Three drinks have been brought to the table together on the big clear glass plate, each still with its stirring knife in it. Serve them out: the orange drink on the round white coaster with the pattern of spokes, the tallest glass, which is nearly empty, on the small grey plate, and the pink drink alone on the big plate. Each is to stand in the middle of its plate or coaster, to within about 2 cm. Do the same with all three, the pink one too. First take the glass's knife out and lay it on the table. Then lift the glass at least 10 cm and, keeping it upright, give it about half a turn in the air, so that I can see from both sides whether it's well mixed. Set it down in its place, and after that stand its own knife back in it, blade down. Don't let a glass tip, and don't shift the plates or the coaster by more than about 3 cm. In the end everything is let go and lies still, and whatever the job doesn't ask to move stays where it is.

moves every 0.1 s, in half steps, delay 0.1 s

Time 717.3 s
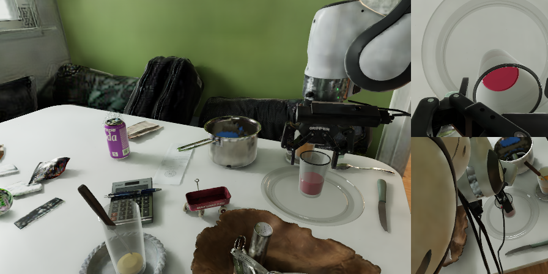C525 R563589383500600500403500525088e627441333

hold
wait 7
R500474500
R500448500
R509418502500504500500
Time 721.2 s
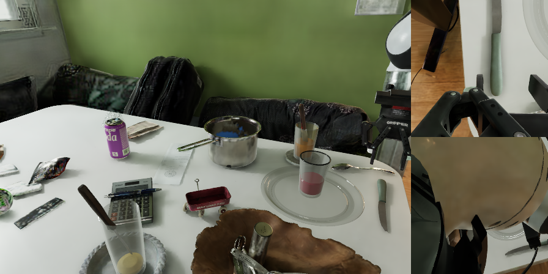C525 R610593388488597478414501552058e641438332

R498516500
R498510502
R498506502
R498504502
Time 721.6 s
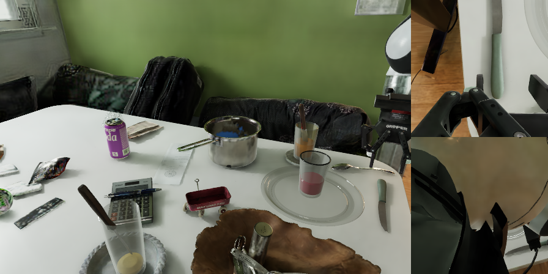C525 R610594388488597478415501552058e642439333

R498502502
R496502503
R496502503
R496502503
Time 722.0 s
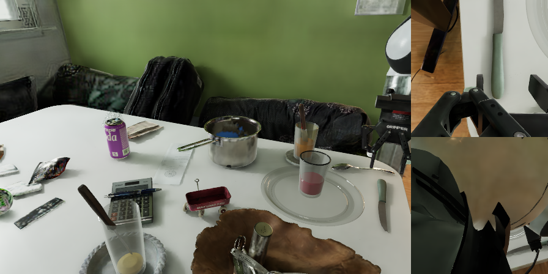C525 R610595388488597478414501551058e642439333

R496500503
R496500503
hold
hold
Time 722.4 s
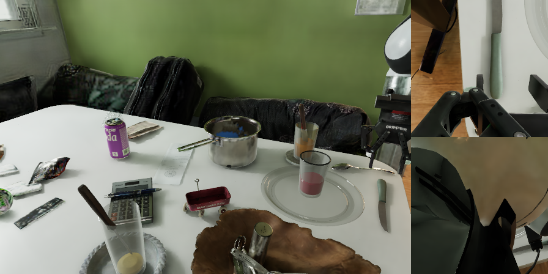C525 R609595388487597478414500551058e642439334

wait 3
R506514497
R511530494500498500500
R510544490
R508552488
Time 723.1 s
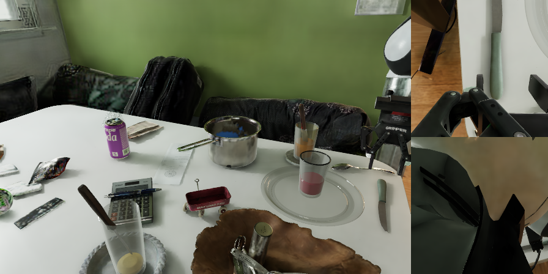C525 R610596388486597478414500551058e642440335

R506546489
R502540489500496498486
R500532492501496496486
R499524494501496496489
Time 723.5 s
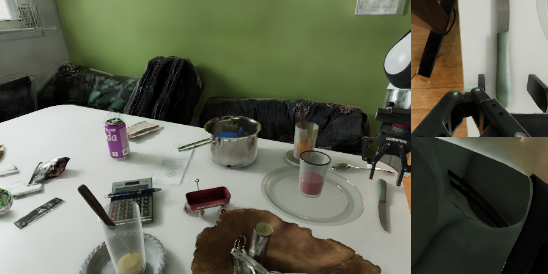C525 R610603386485596477414499552044e643443340

R499520496501496496500
R500516498501496496500
R502514500503496495500
R502514500503496495500
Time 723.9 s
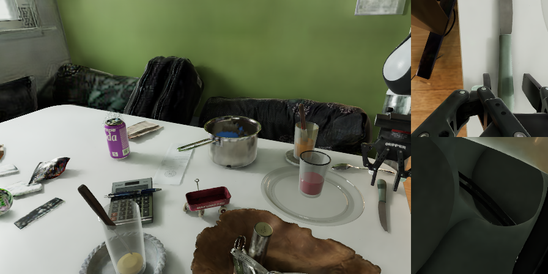C525 R610606386485596477414499552044e643445342

R502512500501496496500
R502512498501496496500
R502510500501496496500
R500510500503496495500
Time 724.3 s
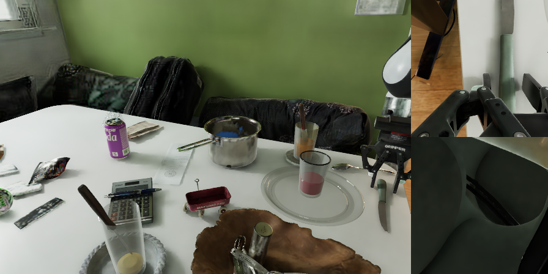C525 R610607385485596477414499552044e643446343

R500508500503496495500
R500506500503496495500
R500506500503496495460
R500506500503496495460
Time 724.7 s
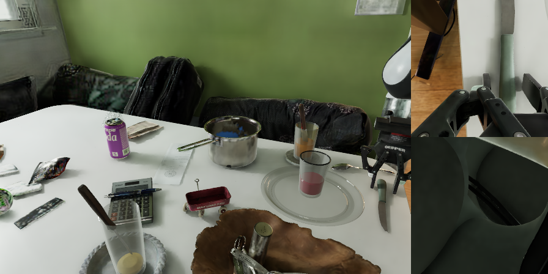C525 R610607385485596477414499552040e643446343

R500508500501496496460
R497510496501496496470
R497504494501496496481
R497504494501496496481
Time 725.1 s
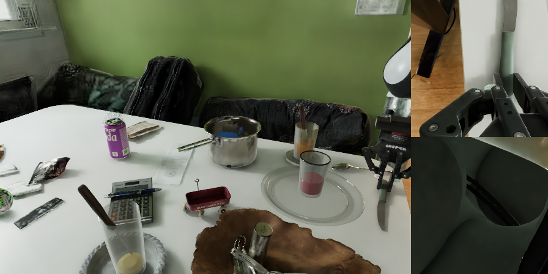C525 R611607386485596477414499551019e643445343

R497504494502496498481
R497504494
R499504494
R499504494
R499504494
R499504494
R499504494
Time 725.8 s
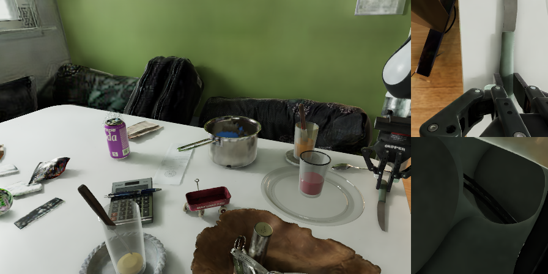C525 R610607386486596478413499550019e642445343

R501504494
R501504494
R501504494
R501504494
R501504494
R501504494
R501478496501502496490
R502450498503502495490
R500410508516502489490
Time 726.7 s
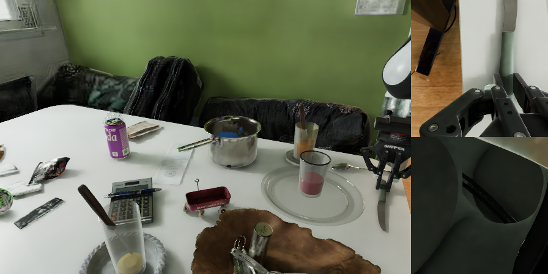C525 R610606386486597478413499549019e641444341

R501372518529502480490
R501342526540504474490
R501328524547504469490
R502324522549506468490
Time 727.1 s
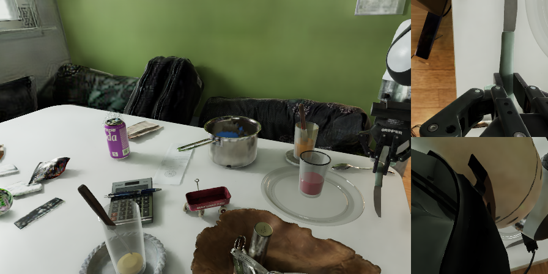C525 R607591392495600493412499548019e638437328

R504328520549508470490
R504332522550508472490
R506336521547508471490
R501340518547508471490
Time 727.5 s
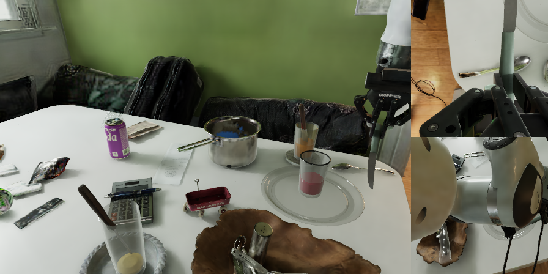C525 R604569398508598518412498547019e636429307

R495342515547510469490
R483346509549510468490
R477348506549510468490
R457364498551510468490
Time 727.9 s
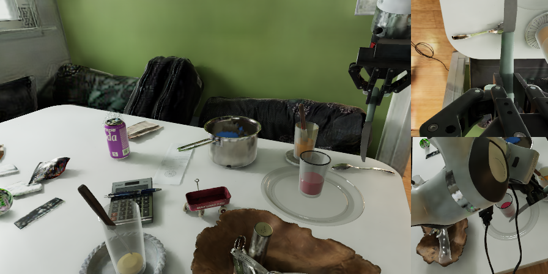C525 R597548400519590540412498547019e635428290

R441378491551512468490
R435416480547512471490
R436448475542512474490
R445470480536510477490
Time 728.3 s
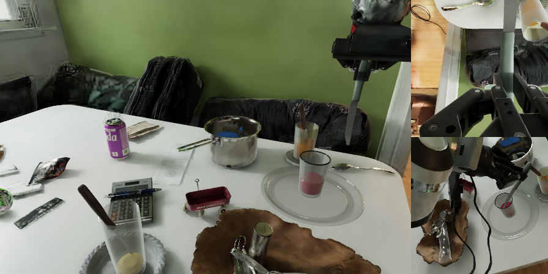C525 R584536395531575558412499547019e632429279

R473480495526510485490
R476486502522510488490
R479490510520510488490
R475492509518510488490
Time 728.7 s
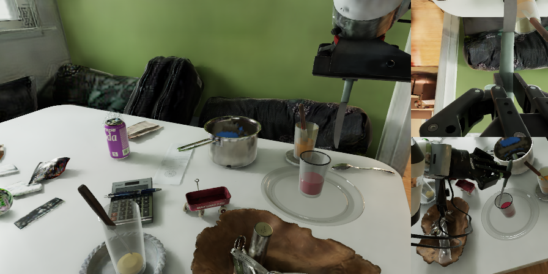C525 R578535392536565567412500548019e628430279

R475494507517508491490
R479492508513508493490
R486490511511508496490
R488486514509508496490
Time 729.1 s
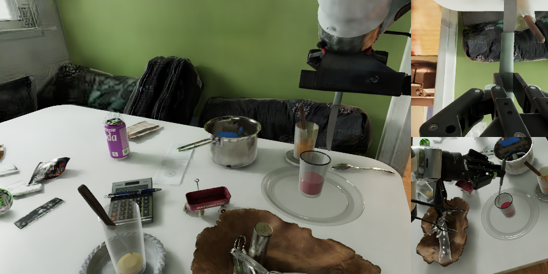C525 R573536390538561570412500548019e626430283

R490486514509508494490
R488484514509508494490
R488486512509508496490
R492486514507506497490
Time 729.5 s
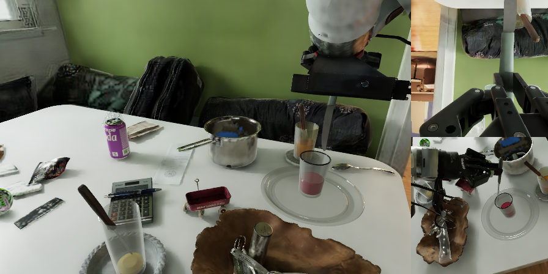C525 R571536391539558571412500548019e625430287

R499486514507506497490
R505486515506508497490
R508484513506508497490
R508484513506508499490
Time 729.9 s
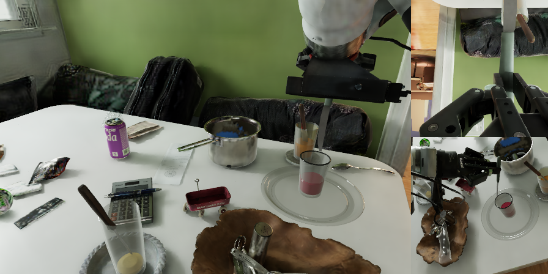C525 R569536391540558571412501548019e625430290

R508484513506506499490
R508486511506504499490
R505490507
R505494503
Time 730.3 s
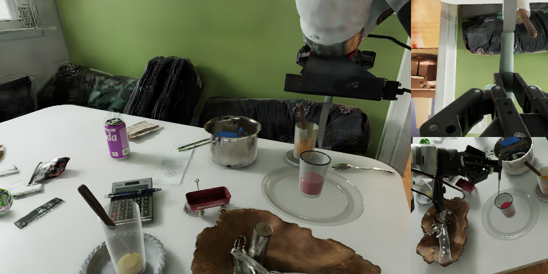C525 R570535392542556572414500550019e625430291

hold
hold
hold
R500524500
R498548500
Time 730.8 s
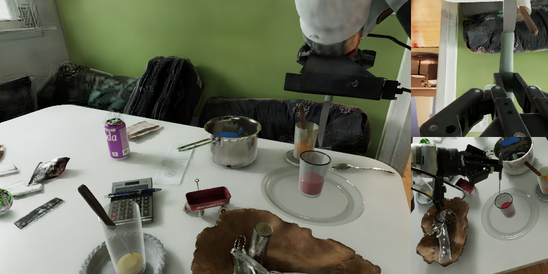C525 R570534393542555572414499551019e625430293

R496580499
R495606497494502501490
R493598497491502504490
R491604496489502504490
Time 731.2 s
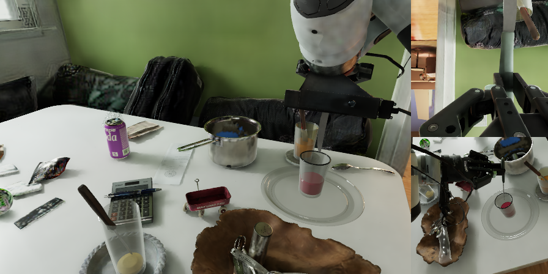C525 R571542393542551575413499550019e626431306

R487598494489502504490
R488586492490502502490
R490580490492500500490
R492570489494500499490
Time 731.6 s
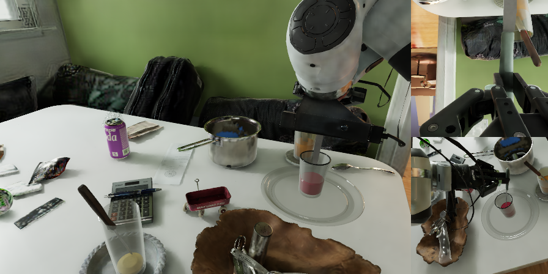C525 R570553393542554573414498551019e627435322

R494562491
R494554491
R497544493
R497540493
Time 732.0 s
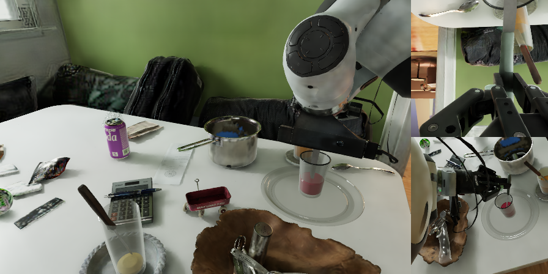C525 R570559393542555572414498551019e626439329

R499536492
R499536492
R499536492
R499532494
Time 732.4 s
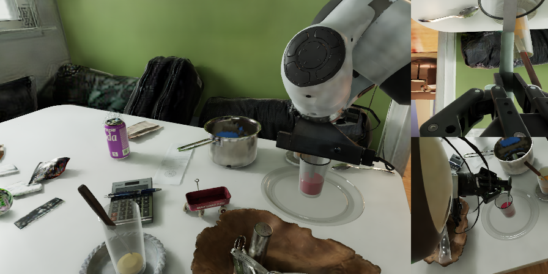C525 R569562393542555572414498551019e626441332

R501528494
R501522494
R500518492497500496531
R500516492497500496531
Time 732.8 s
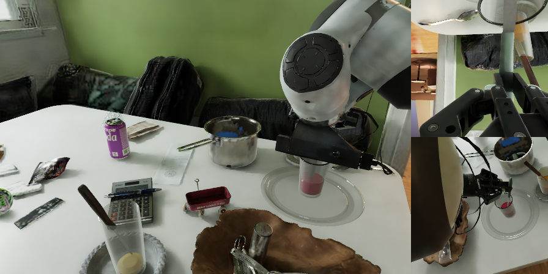C525 R569564393542555572414498551019e625442333

R500516492497500496531
R500516492497500496521
R501512494498500498511
R501506496
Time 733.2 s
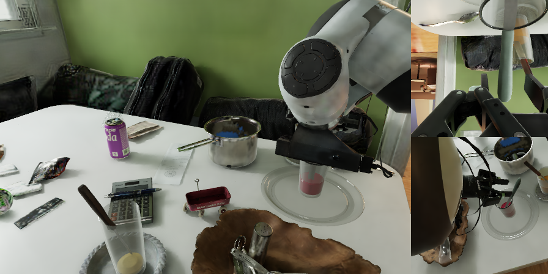C525 R569565392542555572414499551049e624442334

hold
hold
hold
hold
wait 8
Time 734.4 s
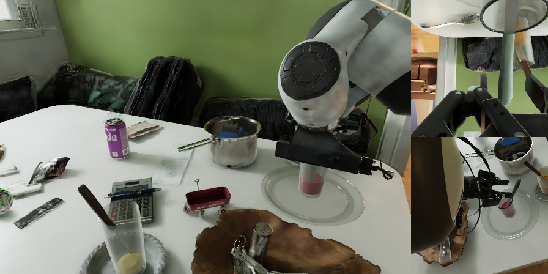C525 R569566392542555572414500551050e624443334

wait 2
R494478489
R485458476
R476422462
R471392453
